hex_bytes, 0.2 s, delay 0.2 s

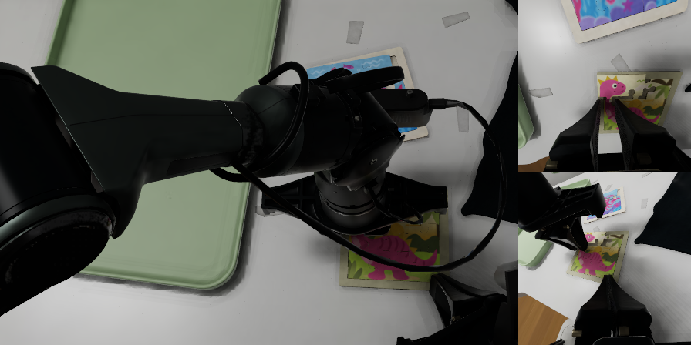R 79 694 149, -42 59 69, 90 36 24, 0. L 1 693 217, 1 100 0, 100 -1 -5, 19. Camera 709, -13 92 37, 99 14 0

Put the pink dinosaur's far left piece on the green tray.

7FB7FC7FC800800800FFF8077FF7FE7FB80A816FBA
